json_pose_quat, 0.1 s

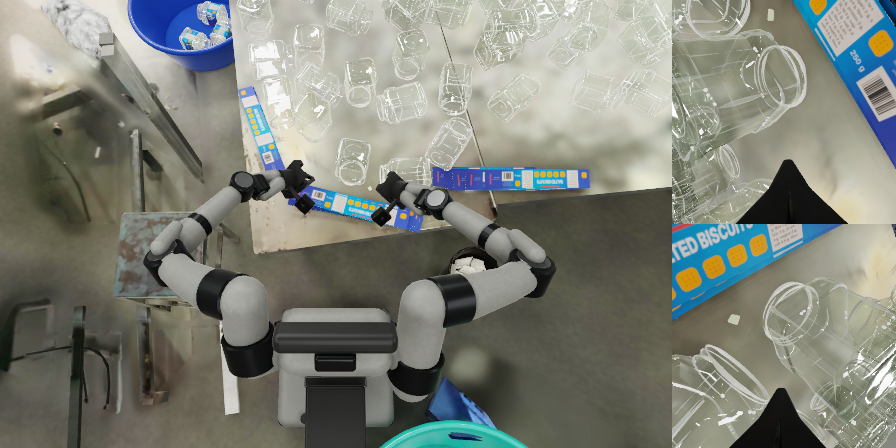R 461 -132 149, 45 45 -77, 36 70 62, 0. L 488 75 146, 34 -62 -70, -37 60 -71, 0. Camera -33 -3 1320, 31 0 -95, 0 -100 0
{"right": {"position": [0.461, -0.132, 0.149], "rotation": [0.168, 0.254, 0.906, 0.294], "gripper": 0.000}, "left": {"position": [0.488, 0.075, 0.146], "rotation": [0.089, -0.247, 0.889, -0.375], "gripper": 0.000}}

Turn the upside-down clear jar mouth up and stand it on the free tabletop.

{"right": {"position": [0.472, -0.124, 0.147], "rotation": [0.174, 0.217, 0.907, 0.317]}, "left": {"position": [0.501, 0.059, 0.148], "rotation": [0.094, -0.207, 0.885, -0.407]}}
